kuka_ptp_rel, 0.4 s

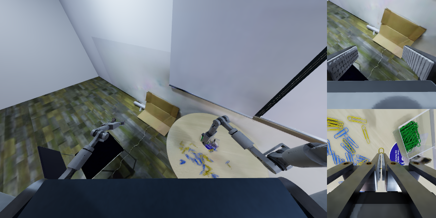R joints -82 79 82 -92 25 92 -9, 428 -374 93, 2 -7 -100, 54 -84 7, 2. L joints 74 103 -93 -80 8 42 -19, 615 426 184, 76 -3 -65, -1 -100 3, 81. Torso joints 307. Base. Camera 59 -2 904, 71 0 -70, 0 -100 -1

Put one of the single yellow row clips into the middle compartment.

R: PTP_REL {A1 -8.21, A2 2.95, A3 14.65, A4 -4.49, A5 -5.17, A6 -6.34, A7 22.91}
R: GRIP(0.7)
